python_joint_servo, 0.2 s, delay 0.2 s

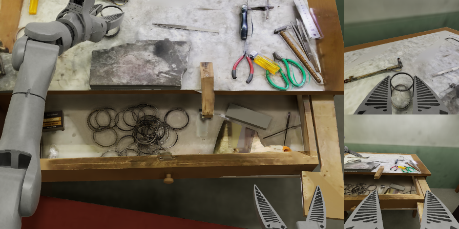R joints -129 4 9 -162 4 -18 6, 324 -279 121, 91 -4 -42, -3 -100 3, 119. L joints 2 5 10 -50 6 41 -27, 848 127 62, 73 -33 -60, -42 -91 -1, 58. Camera 47 -35 1060, 44 0 -90, -1 -100 0
right.servo_j([-2.246, 0.071, 0.164, -2.833, 0.075, -0.312, 0.099])
right.gripper.move(0.119)
left.servo_j([0.043, 0.095, 0.168, -0.871, 0.102, 0.710, -0.472])
left.gripper.move(0.058)

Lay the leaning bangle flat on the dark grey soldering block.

left.servo_j([0.069, 0.101, 0.167, -0.939, 0.105, 0.755, -0.476])
left.gripper.move(0.055)
